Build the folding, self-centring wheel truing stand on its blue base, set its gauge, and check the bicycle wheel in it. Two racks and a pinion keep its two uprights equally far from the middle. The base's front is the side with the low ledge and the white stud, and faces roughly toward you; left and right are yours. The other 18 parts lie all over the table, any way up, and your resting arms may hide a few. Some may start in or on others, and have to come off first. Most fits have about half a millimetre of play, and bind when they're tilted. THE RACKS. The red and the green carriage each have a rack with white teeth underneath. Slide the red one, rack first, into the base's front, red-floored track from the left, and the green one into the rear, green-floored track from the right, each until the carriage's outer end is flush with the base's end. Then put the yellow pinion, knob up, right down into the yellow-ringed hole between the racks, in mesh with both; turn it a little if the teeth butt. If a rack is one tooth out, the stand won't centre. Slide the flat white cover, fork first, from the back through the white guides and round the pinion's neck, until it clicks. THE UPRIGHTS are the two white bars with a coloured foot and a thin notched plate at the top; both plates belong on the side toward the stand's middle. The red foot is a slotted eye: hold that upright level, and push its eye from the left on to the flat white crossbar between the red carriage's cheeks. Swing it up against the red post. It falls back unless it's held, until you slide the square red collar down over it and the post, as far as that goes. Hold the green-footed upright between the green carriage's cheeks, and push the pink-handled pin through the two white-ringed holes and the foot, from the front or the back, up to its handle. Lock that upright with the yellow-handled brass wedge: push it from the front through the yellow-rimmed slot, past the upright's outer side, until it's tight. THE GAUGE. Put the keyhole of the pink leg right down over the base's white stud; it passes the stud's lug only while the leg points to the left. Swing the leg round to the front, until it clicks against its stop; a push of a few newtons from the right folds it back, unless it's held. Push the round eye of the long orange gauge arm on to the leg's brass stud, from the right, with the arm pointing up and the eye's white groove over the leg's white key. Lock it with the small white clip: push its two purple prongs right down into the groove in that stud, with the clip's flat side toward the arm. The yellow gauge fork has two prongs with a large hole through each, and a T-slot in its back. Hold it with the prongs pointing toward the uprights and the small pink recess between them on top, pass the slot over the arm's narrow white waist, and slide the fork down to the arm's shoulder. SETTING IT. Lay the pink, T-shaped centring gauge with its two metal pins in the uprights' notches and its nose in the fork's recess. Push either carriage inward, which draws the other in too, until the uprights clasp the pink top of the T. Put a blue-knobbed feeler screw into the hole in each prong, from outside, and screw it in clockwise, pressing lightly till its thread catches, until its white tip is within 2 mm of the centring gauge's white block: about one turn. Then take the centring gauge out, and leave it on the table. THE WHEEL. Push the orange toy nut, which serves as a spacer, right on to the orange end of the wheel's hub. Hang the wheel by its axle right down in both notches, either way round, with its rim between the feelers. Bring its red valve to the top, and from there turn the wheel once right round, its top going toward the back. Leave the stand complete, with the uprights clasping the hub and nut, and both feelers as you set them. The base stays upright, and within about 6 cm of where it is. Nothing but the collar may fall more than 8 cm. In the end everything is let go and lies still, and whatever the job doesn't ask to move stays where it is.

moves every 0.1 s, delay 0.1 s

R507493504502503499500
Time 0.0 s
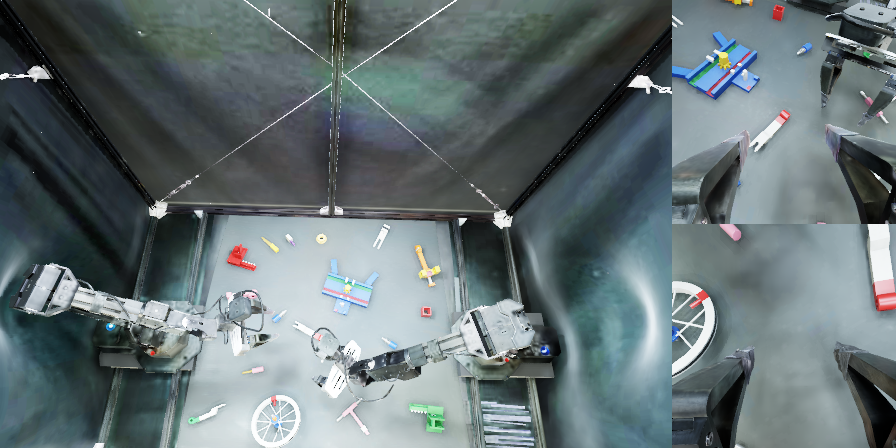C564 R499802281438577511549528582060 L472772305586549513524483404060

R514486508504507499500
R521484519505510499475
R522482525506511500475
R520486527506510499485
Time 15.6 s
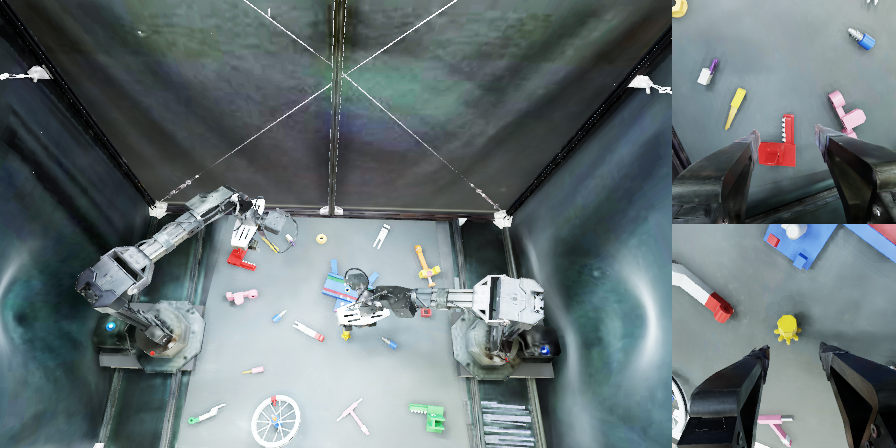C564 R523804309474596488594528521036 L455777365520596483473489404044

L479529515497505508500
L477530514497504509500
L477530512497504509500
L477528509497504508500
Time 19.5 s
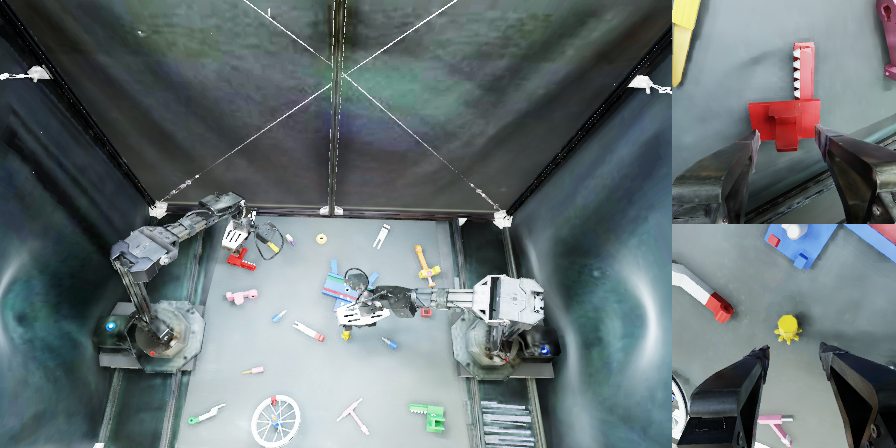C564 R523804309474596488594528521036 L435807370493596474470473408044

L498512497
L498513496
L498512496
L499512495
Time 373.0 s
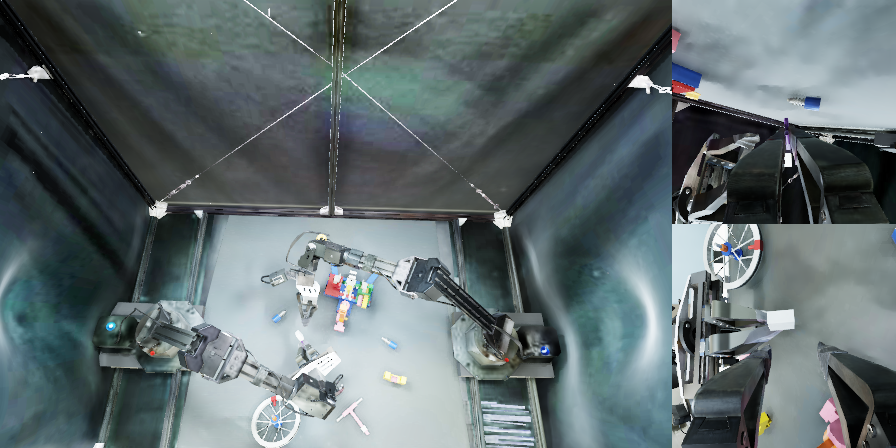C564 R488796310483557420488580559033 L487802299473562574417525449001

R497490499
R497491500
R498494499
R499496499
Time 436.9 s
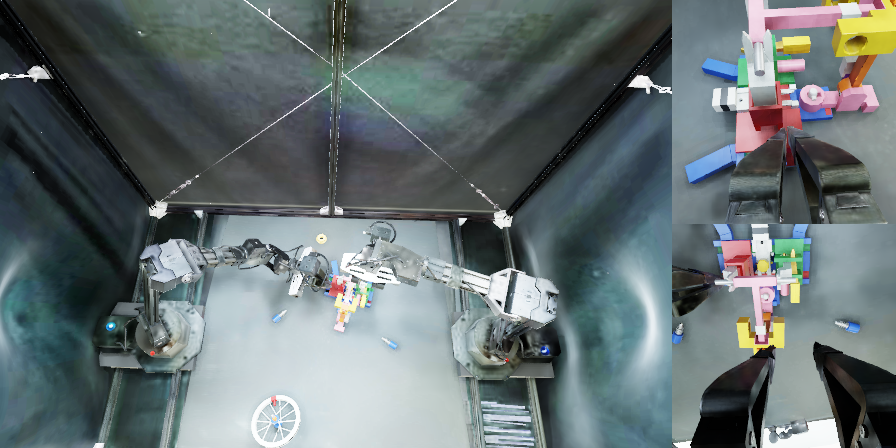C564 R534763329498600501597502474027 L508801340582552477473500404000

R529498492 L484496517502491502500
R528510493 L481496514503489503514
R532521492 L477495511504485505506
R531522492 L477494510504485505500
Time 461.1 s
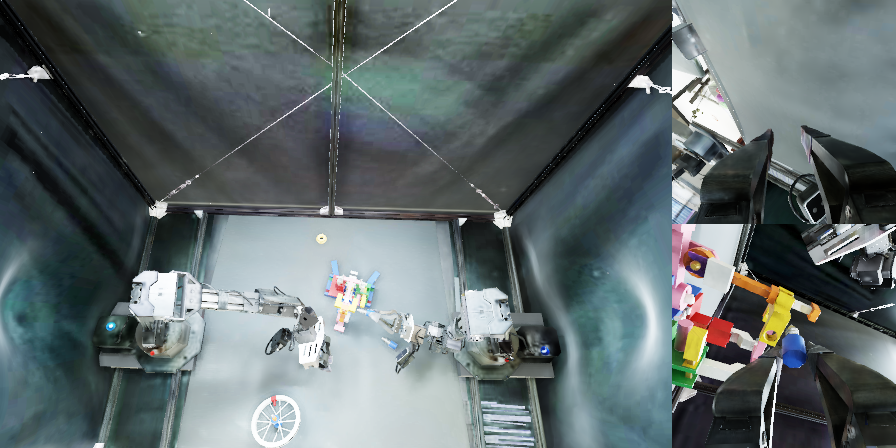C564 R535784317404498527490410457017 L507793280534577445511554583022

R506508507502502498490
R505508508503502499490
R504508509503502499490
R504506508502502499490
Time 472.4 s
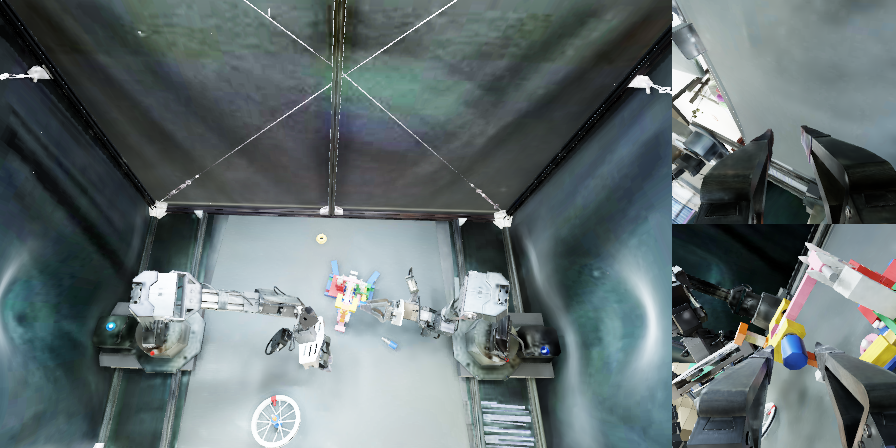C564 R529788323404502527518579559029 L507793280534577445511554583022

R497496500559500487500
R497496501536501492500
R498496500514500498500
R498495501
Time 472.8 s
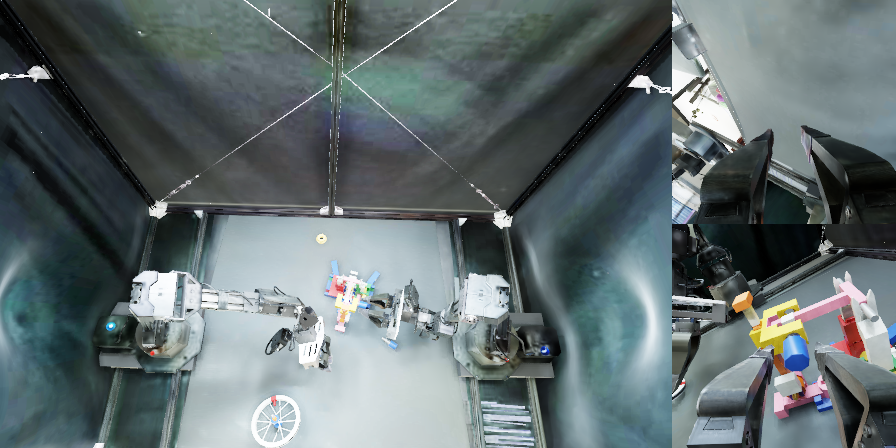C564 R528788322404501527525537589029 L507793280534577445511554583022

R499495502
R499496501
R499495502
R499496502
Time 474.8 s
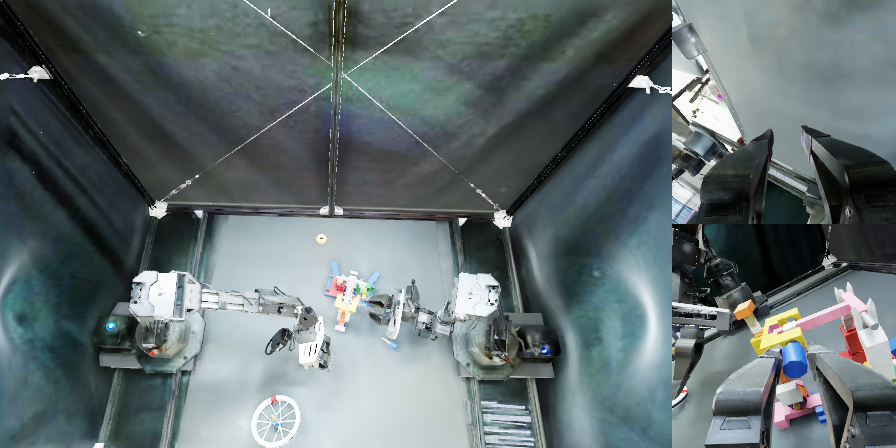C564 R528787323404494527523538590017 L507793280534577445511554583022

R500504500500500499484
R500504499
R501503499
R500503500
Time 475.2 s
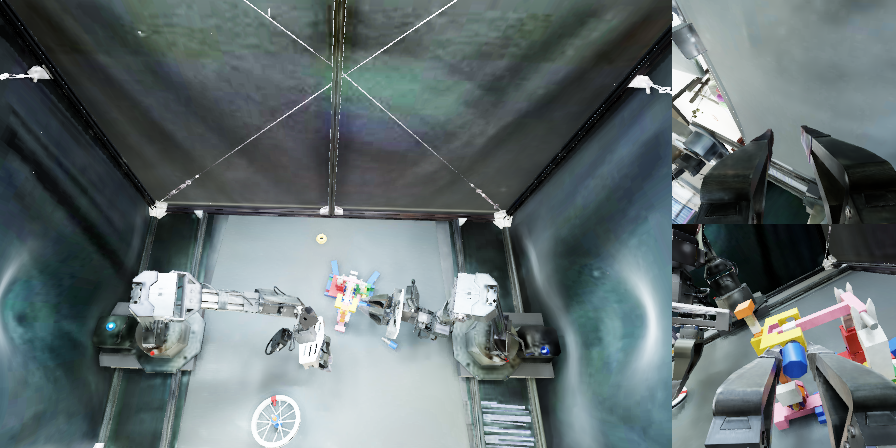C564 R528787323404493527523538590017 L507793280534577445511554583022

R501503499
R501503499
hold
R500502499
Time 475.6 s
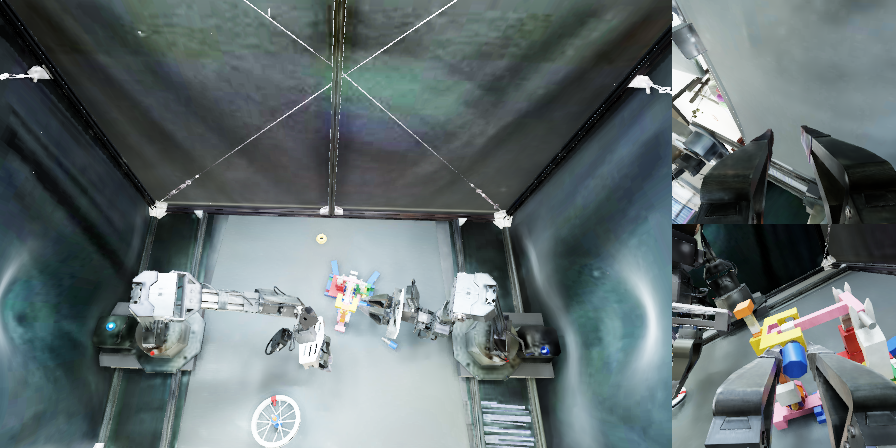C564 R528787323404493527523538589017 L507793280534577445511554583022

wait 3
R500501500490500502490
R500501500479499505490
R501501500473499506490
R500501500472499506490
R500501499483500504490
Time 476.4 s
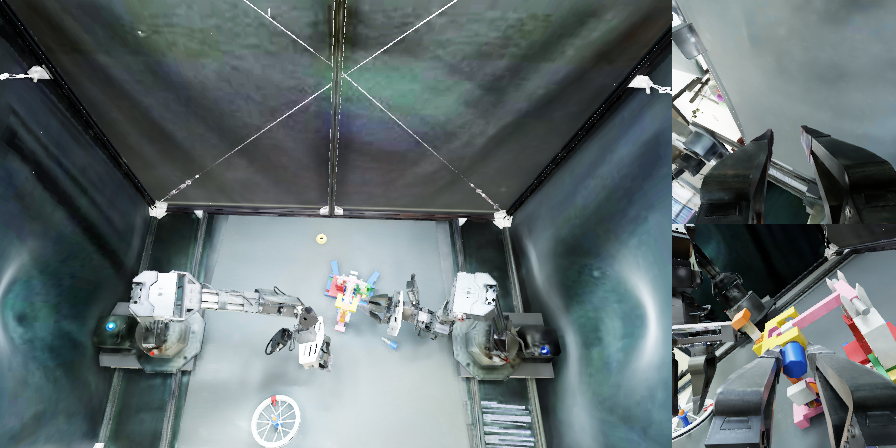C564 R528787324404494528518565574017 L507793280534577445511554583022

R500501499493500501490
hold
hold
hold
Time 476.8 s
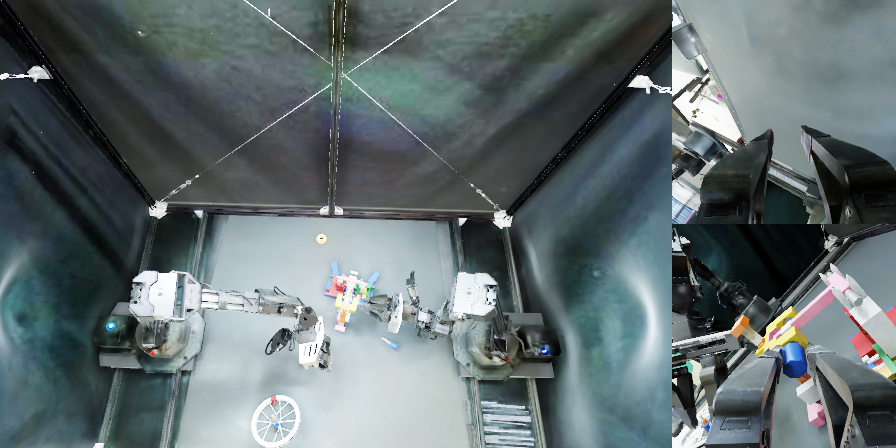C564 R528787324404495529517569570017 L507793280534577445511554583022

R500501499500500500514
R500501499500500500514
R500500499500500500512
R500496500
R501496501
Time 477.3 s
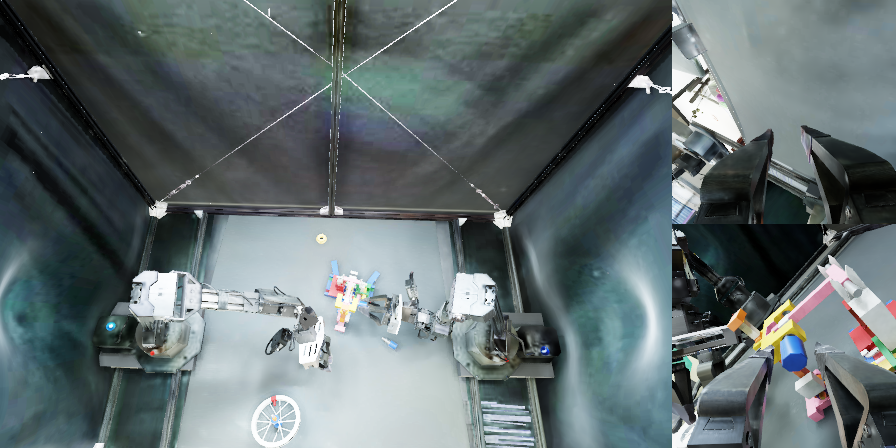C564 R528789323404496528518569570029 L507793280534577445511554583022

R500496501
R500496501
R506497500
R512498498
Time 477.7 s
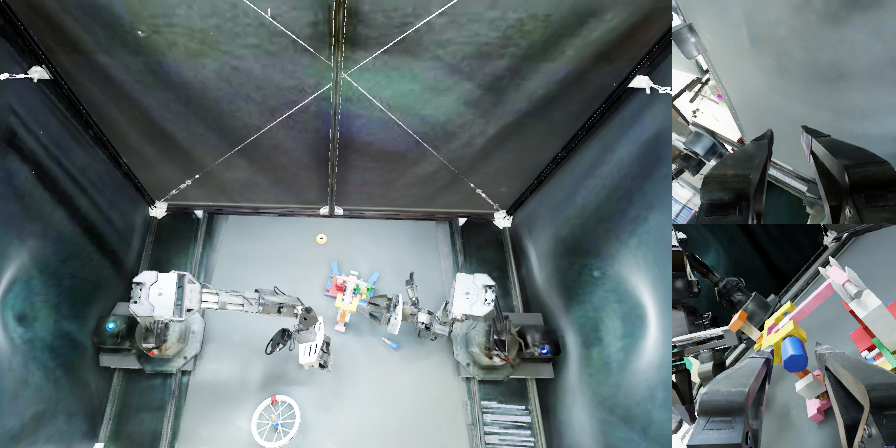C564 R528788323404495528517569570030 L507793280534577445511554583022

R511499498
R511501497
R512503497
R512504496
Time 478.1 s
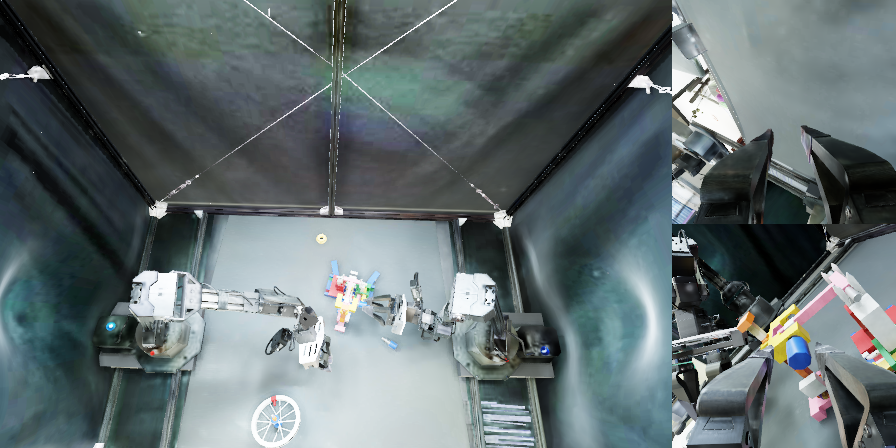C564 R531787322404493528516569570030 L507793280534577445511554583022

R511505496
R511505497
R511504496
R511504497
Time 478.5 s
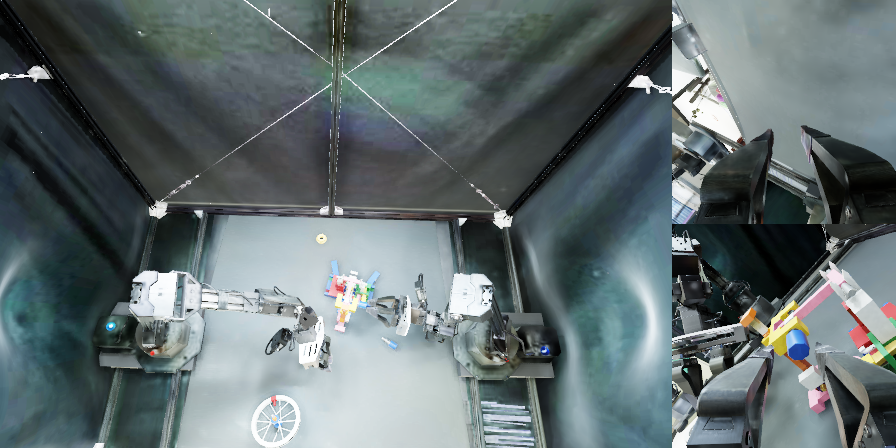C564 R533787322404493528516569570030 L507793280534577445511554583022

R508504497
R506505498
R504505499
R503505498
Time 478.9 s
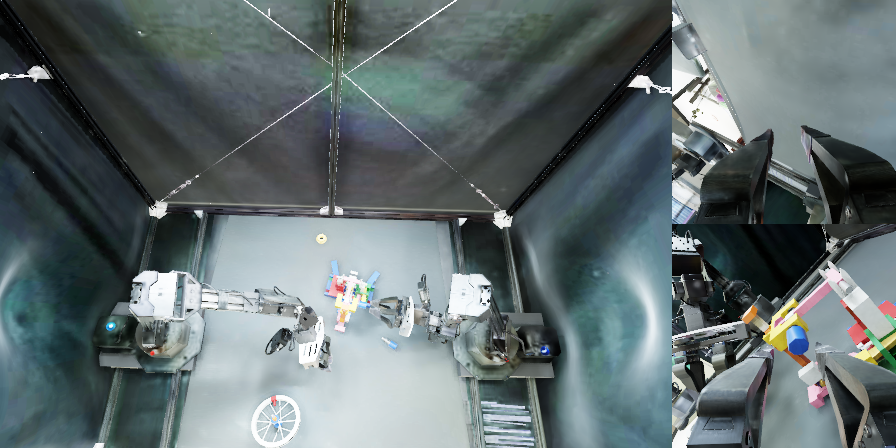C564 R535787321404493528516569570030 L507793280534577445511554583022

R503505499
R503504498
R503504499
R502503499
hold
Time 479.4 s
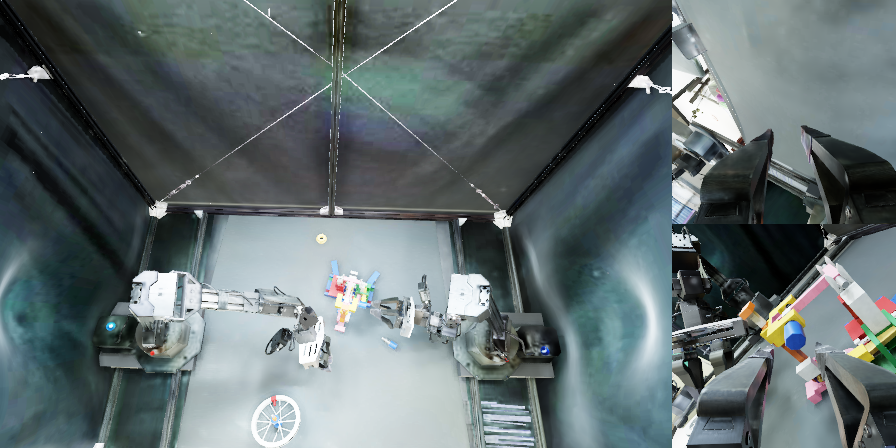C564 R536788321404495528517569570030 L507793280534577445511554583022

hold
hold
R503502497496499494500
R505504494493497488500
R503503487491494485512
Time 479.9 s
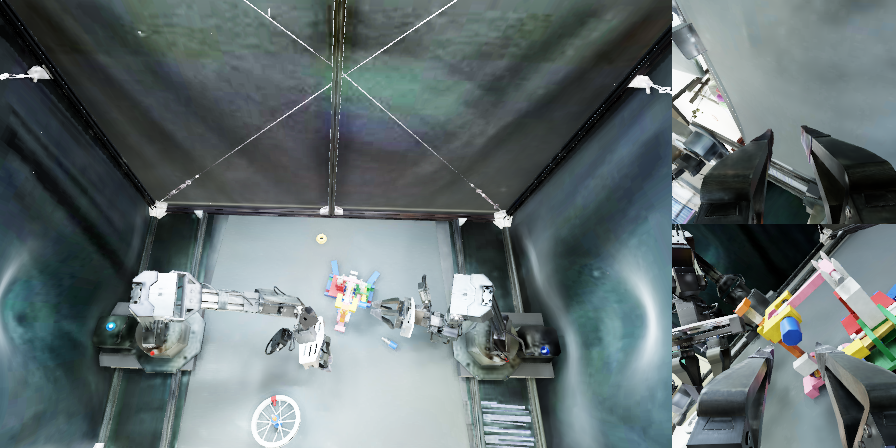C564 R537789320404500528520571568030 L507793280534577445511554583022

R500505483492492484512
R496504479494491483507
R494502475495489483500
R494498472498488483500
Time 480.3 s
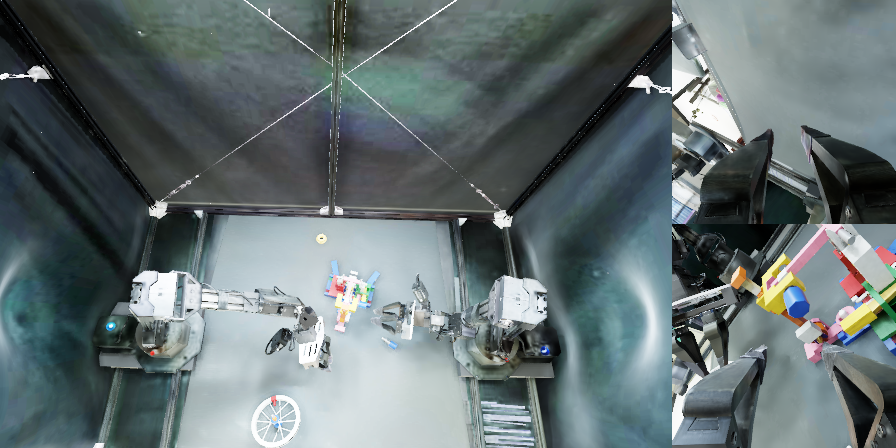C564 R537791314404522518528572563041 L507793280534577445511554583022

R493494472500487484500
R496489475503488484500
R499486479505489484500
R504487484506491484500
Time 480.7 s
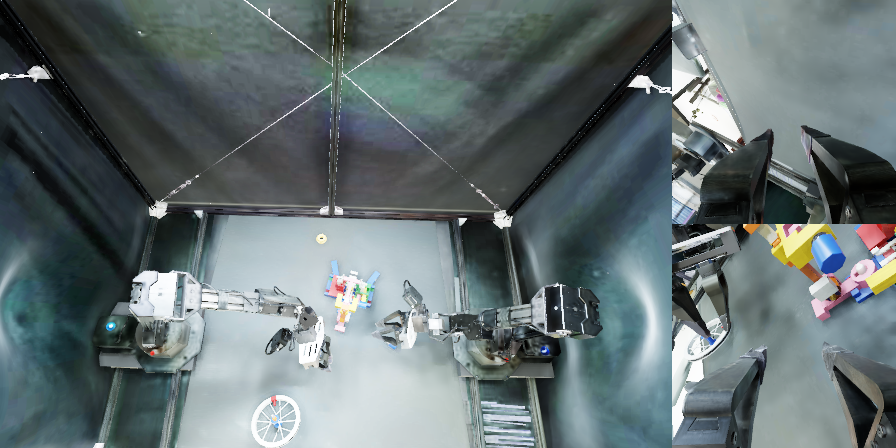C564 R538791304411546503536564568041 L507793280534577445511554583022

R508490488507493483500
R510495493508494483500
R510497496509495483500
R509501499509495482500
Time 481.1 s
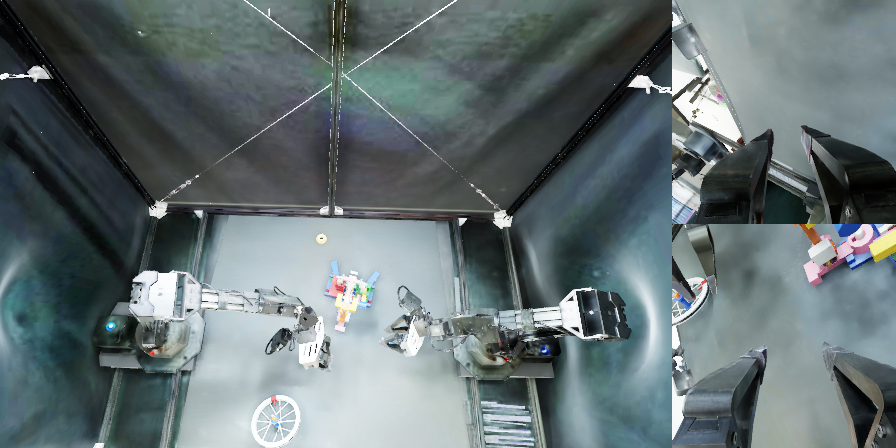C564 R545791300424565502544550575041 L507793280534577445511554583022

R508504499507495482500
R507507499504498481500
R506510498504499481500
R504513500506498481500
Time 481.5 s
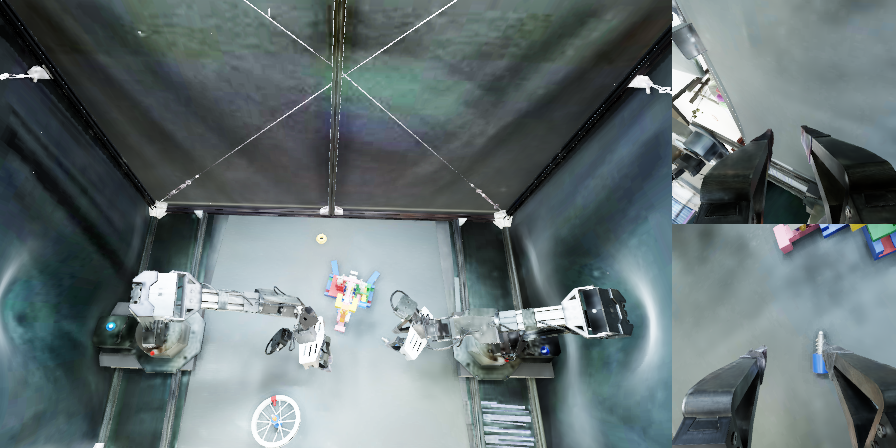C564 R550796300443582504551532580041 L507793280534577445511554583022

R502512501507498483500
R498506502504499489500
R495503501504499491500
R493503502504499492500
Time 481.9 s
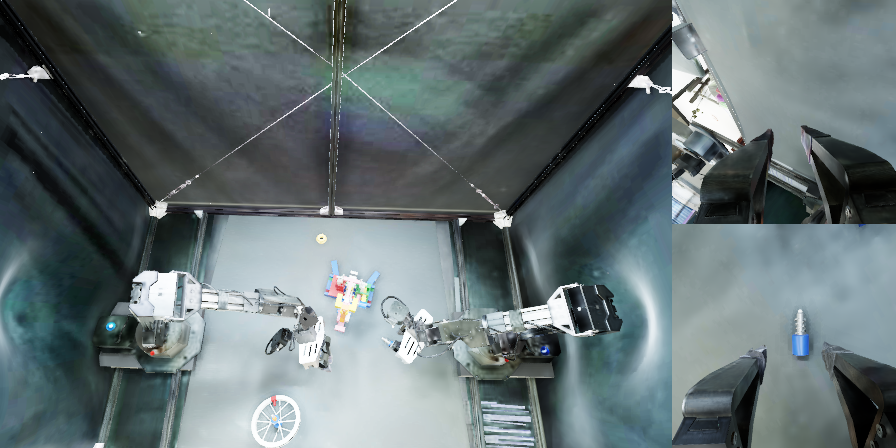C564 R553802300459591508555517582041 L507793280534577445511554583022

R492501501503499495500
R492501501503499495500
R491500501503500495500
R492501501503500494500
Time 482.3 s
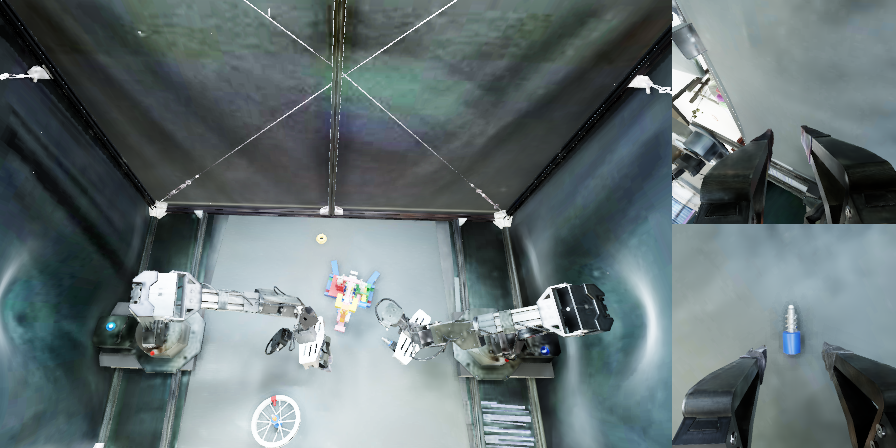C564 R554804300467594511555510583041 L507793280534577445511554583022

R491501501503500494500
R490502501503499494500
R491502501503499494500
R490499501502499497500
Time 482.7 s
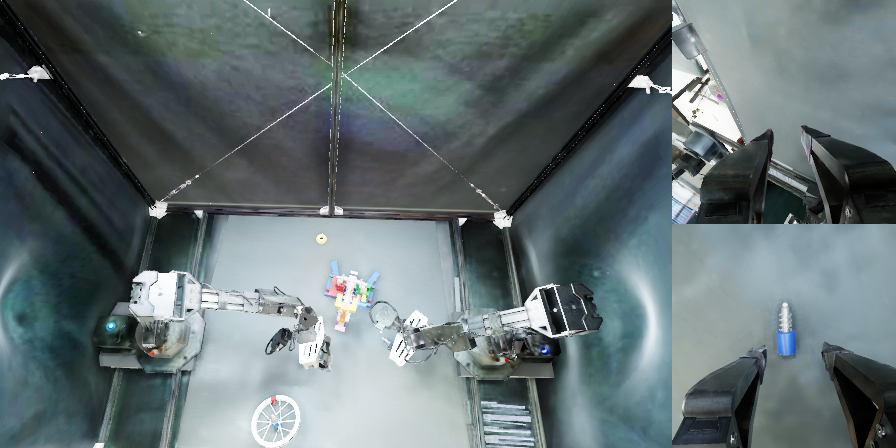C564 R555807301476596514556502583041 L507793280534577445511554583022

R490496500
R490495500
R490494500
R489493500
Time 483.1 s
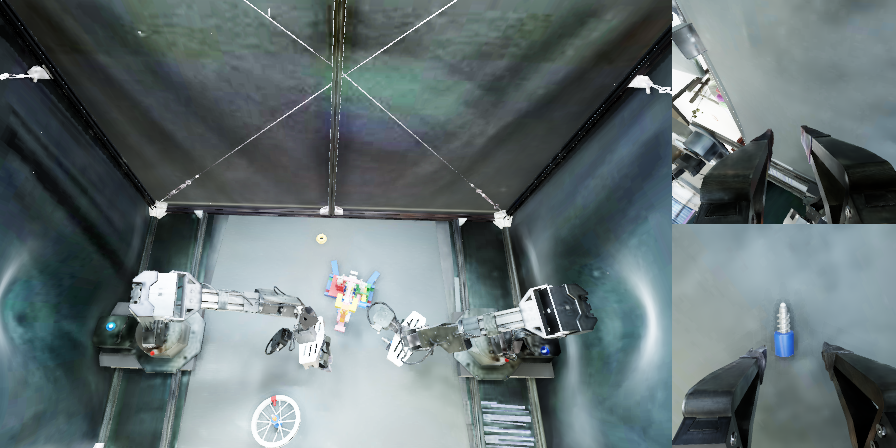C564 R555808301479597514556499583041 L507793280534577445511554583022

R489493500
R492496500
R496498500
hold
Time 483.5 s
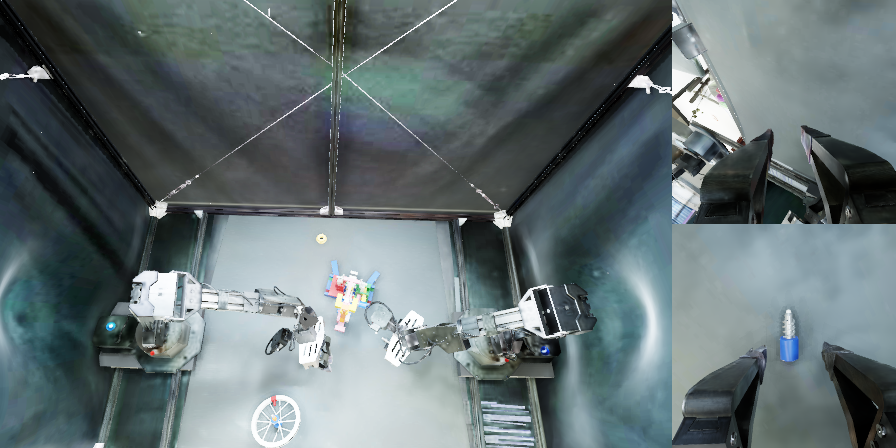C564 R552807301478596515555500583041 L507793280534577445511554583022

hold
hold
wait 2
R498508501
R497514502
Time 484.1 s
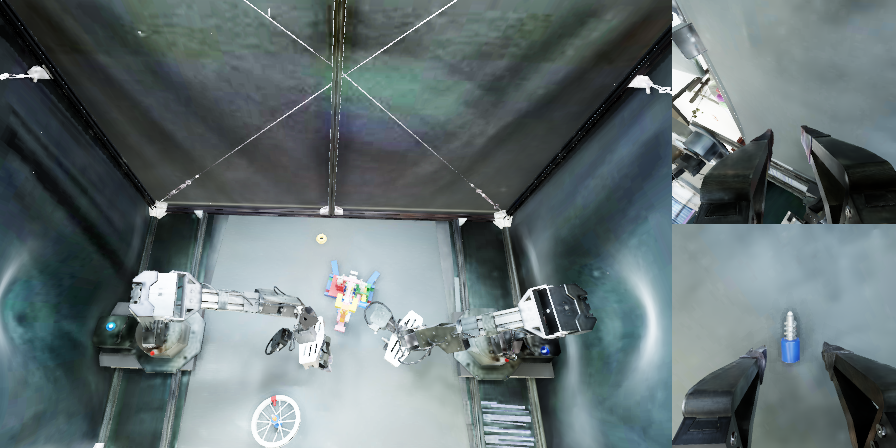C564 R552807301478596515555500584041 L507793280534577445511554583022

R497517502
R499513502
R500512503
R502511504
